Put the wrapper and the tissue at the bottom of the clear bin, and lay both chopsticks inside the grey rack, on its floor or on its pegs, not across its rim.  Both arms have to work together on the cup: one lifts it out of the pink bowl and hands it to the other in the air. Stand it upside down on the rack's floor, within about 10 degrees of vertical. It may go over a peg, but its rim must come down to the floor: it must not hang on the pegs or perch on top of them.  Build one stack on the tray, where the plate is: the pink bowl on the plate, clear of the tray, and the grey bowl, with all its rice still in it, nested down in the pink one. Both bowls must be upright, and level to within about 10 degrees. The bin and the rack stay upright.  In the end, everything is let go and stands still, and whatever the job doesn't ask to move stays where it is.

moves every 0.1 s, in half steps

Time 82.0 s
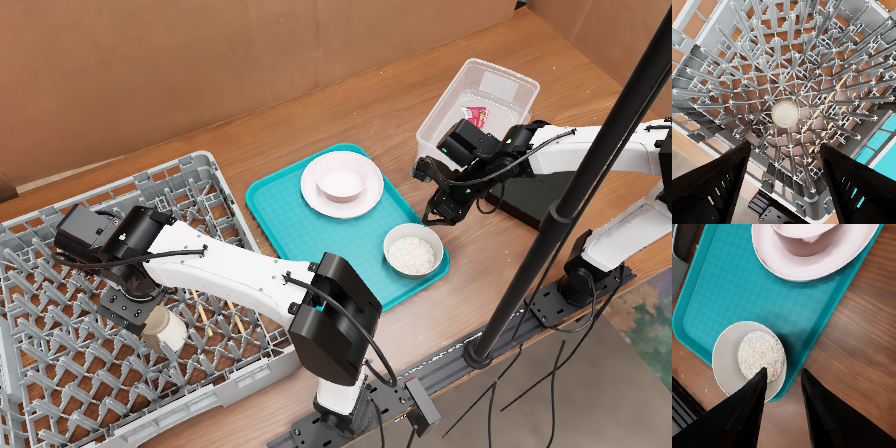C558 R545715393456590503549521585032 L425685332470594514542500591073

R500560491496500491500
R497556492496500494500
R501544494496500494500
R505530494495500493500
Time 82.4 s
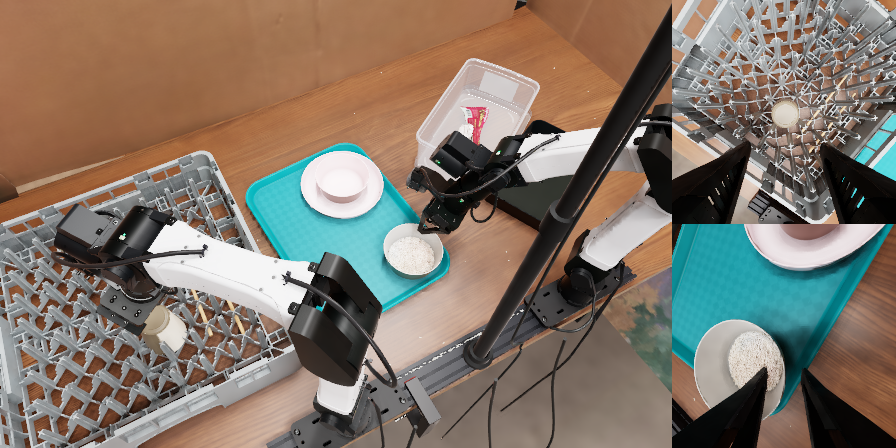C558 R544721392457590502549521585032 L425685332470594514542500591073

R505520496496500494500
R505518496
R505518496497500496493
R505516496497500496493
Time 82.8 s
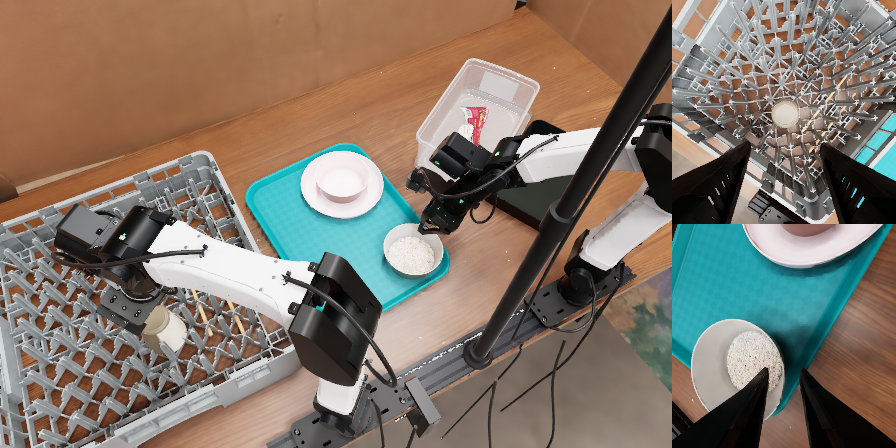C558 R544722392458591502550521584027 L425685332470594514542500591073

R505514496497500496486
R501508498497500496489
R501506498498500499479
R498502499500500500484
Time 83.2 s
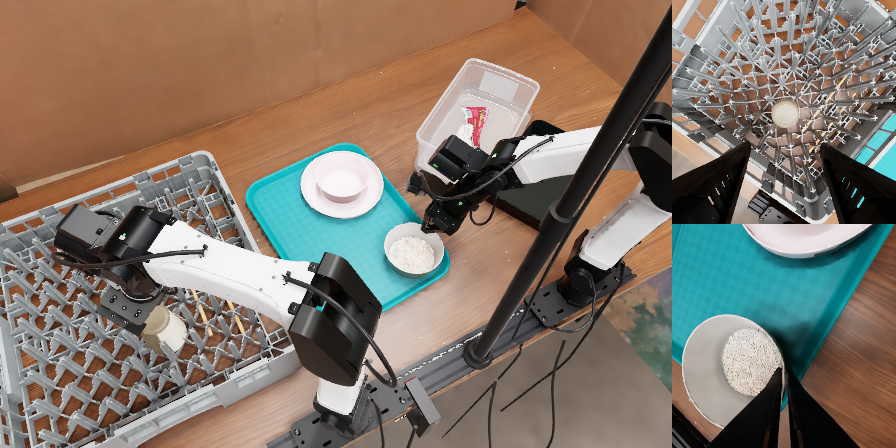C558 R545724392460591501550521584003 L425685332470594514542500591073

R500480500
R500462500
R497430501
R487400509504500506497
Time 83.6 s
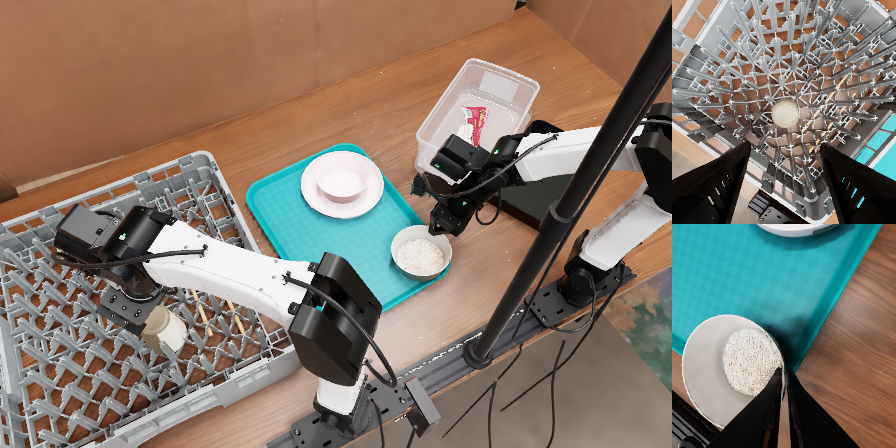C558 R549722390466594498552520583003 L425685332470594514542500591073

R472388515508500515497
R466390518509498518497
R473420513508498515497
R477444511506498514497
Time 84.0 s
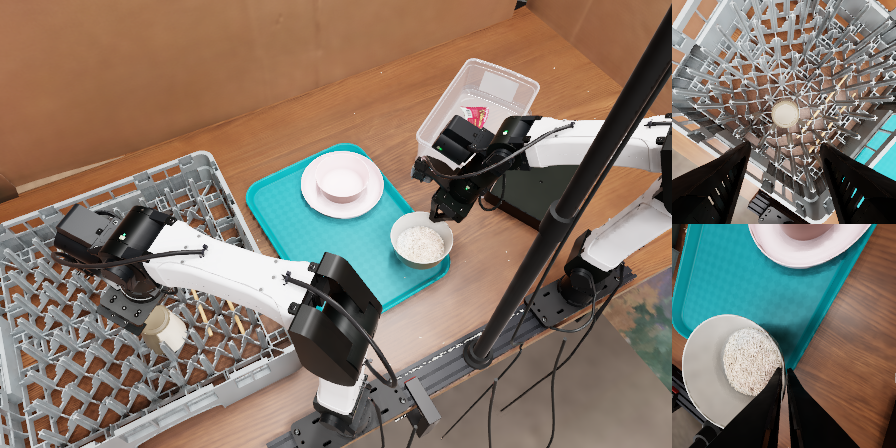C558 R547712391465594500552520583003 L425685332470594514542500591073

R480458508504498513497
R480460508505498512497
R480460508505498512497
R480460508505498512497
R483464507505498512497
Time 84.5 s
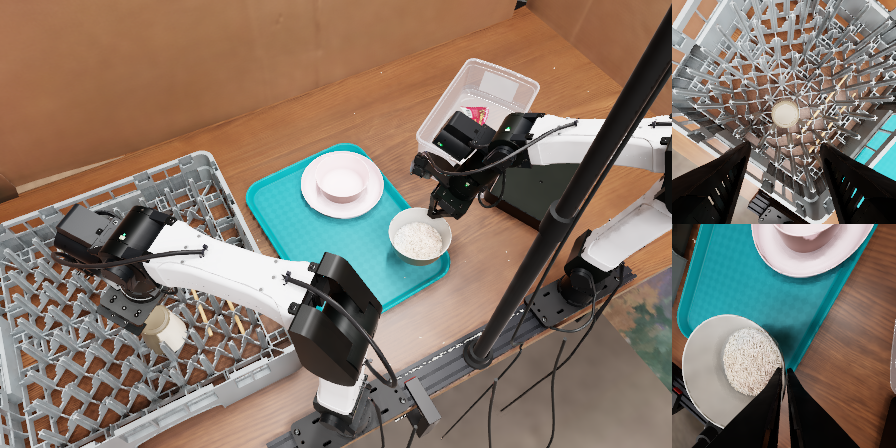C558 R545709392462592501551520584003 L425685332470594514542500591073

R489478503503498508497
R496490500
hold
hold
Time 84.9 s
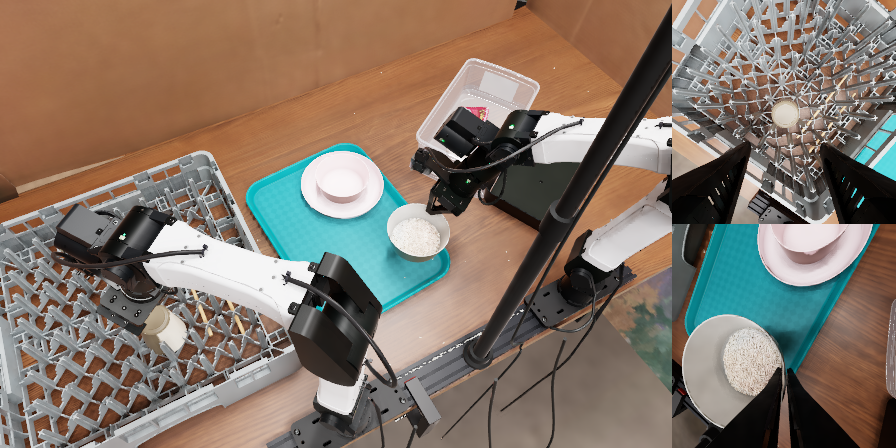C558 R545707392460592502550520584003 L425685332470594514542500591073

hold
hold
hold
hold
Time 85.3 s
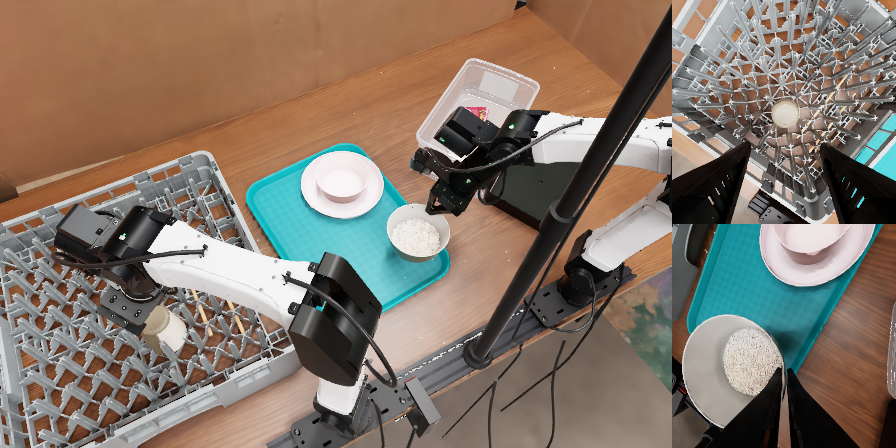C558 R544707392459591502550521584003 L425685332470594514542500591073

hold
R483500525
R464498549
R449504564
R450514567
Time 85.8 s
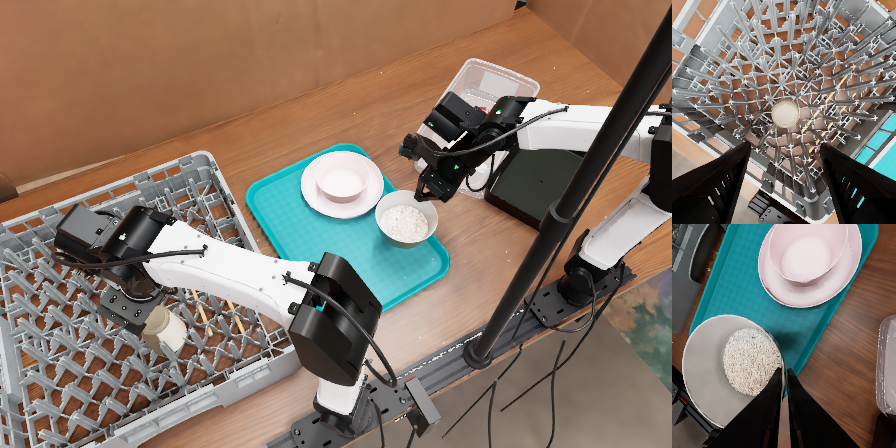C558 R538704400458591503550521584003 L425685332470594514542500591073

R450514567
R466514545
R466514545
R461516550
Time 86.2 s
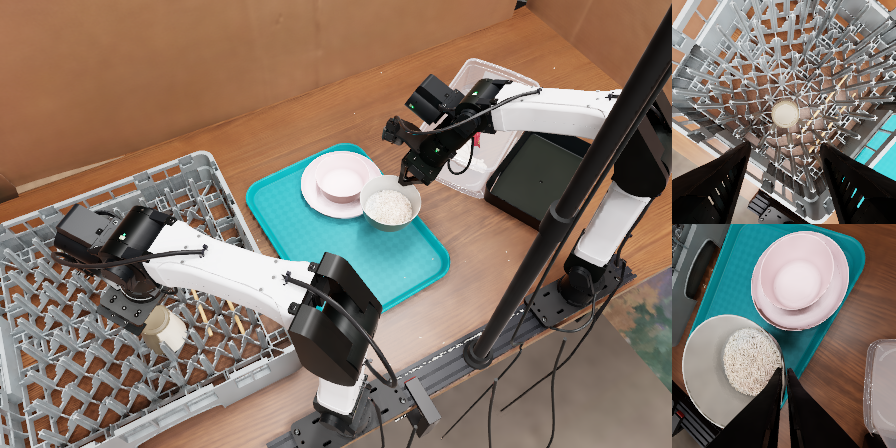C558 R530704409458591503549520585003 L425685332470594514542500591073

R451516565
R467520546
R467520546
R461518550496500495497
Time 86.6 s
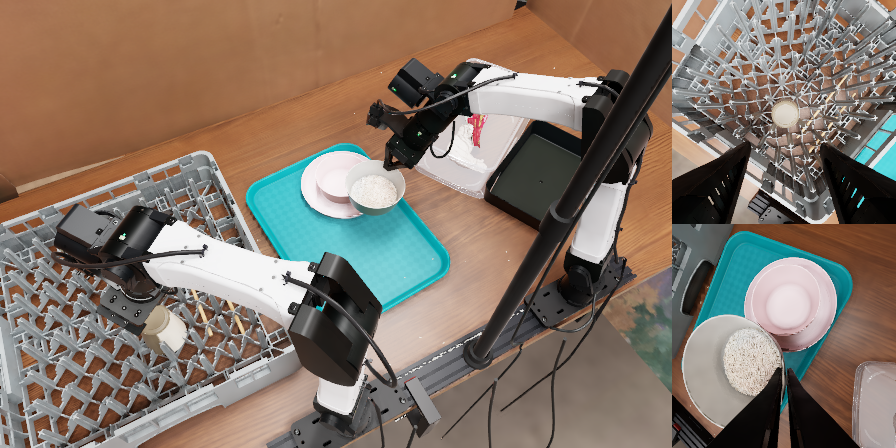C558 R523703418458591502549520585003 L425685332470594514542500591073

R449518564
R467522546
R467524546
R462522552496498495497
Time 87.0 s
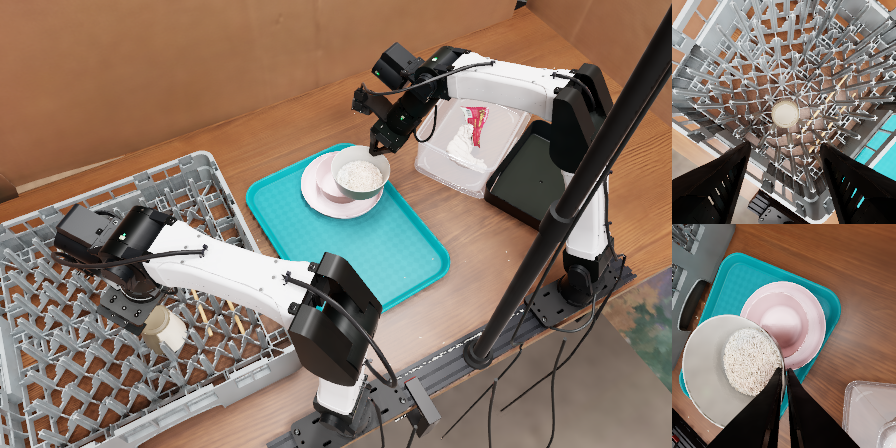C558 R516702427458591502550521584003 L425685332470594514542500591073

R448522566
R461548554
R471570539
R486576520496500495497
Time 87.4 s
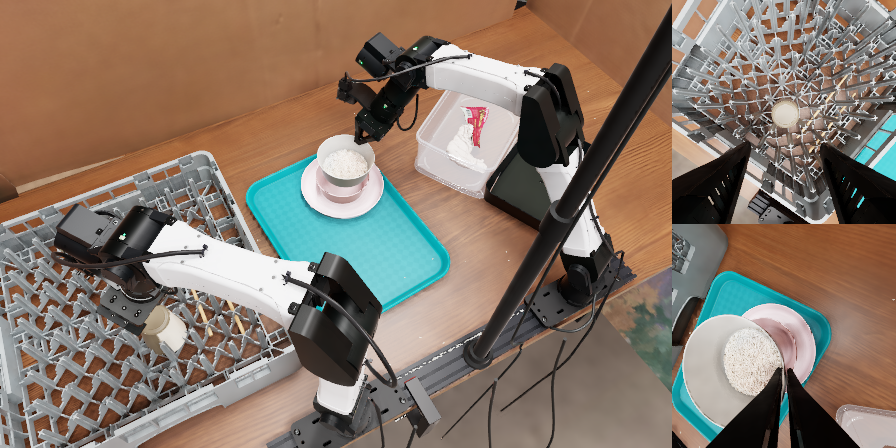C558 R509706435458591502549520585003 L425685332470594514542500591073

R493574510
R500568504496500495497
R508574497493500492497
R513590491489502490497
